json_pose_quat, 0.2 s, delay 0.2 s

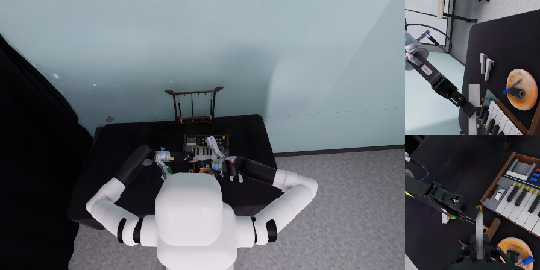R 406 -3 178, 43 64 -64, 54 -75 -38, 11. L 436 39 180, 16 -91 -39, -17 36 -92, 23. Camera -148 -30 1257, 57 1 -82, -1 -100 -1
{"right": {"position": [0.406, -0.003, 0.178], "rotation": [0.289, -0.883, -0.205, -0.309], "gripper": 0.011}, "left": {"position": [0.436, 0.039, 0.180], "rotation": [0.018, -0.114, 0.825, -0.554], "gripper": 0.023}}

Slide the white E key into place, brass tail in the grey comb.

{"right": {"gripper": 0.000}, "left": {"position": [0.436, 0.030, 0.177], "rotation": [0.018, -0.112, 0.826, -0.552]}}
